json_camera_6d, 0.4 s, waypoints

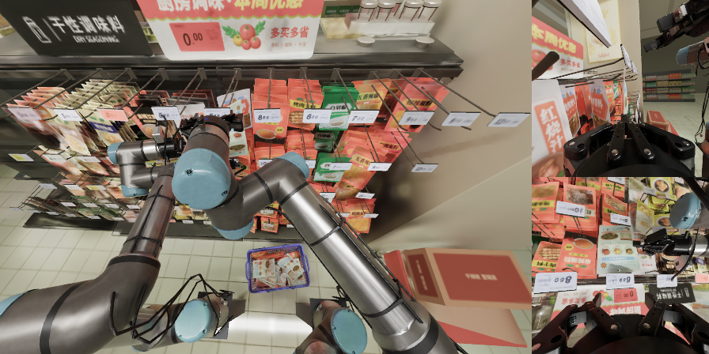R -141 -171 482, -17 -59 79, -98 14 -11, 88. L -211 -125 663, 97 -14 20, 22 85 -49, 2. Camera 1854, -2 -56 -83
{"right": {"position": [-0.141, -0.171, 0.482], "rotation": [0.041, 0.796, 0.604, -0.984, 0.138, -0.115], "gripper": 0.088}, "left": {"position": [-0.211, -0.125, 0.663], "rotation": [0.098, -0.516, -0.851, 0.220, 0.845, -0.487], "gripper": 0.002}}

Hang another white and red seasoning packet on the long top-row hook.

{"right": {"position": [-0.141, -0.171, 0.482], "rotation": [0.041, 0.796, 0.604, -0.984, 0.138, -0.115], "gripper": 0.088}, "left": {"position": [-0.209, -0.130, 0.668], "rotation": [0.089, -0.569, -0.817, 0.219, 0.812, -0.542], "gripper": 0.000}}
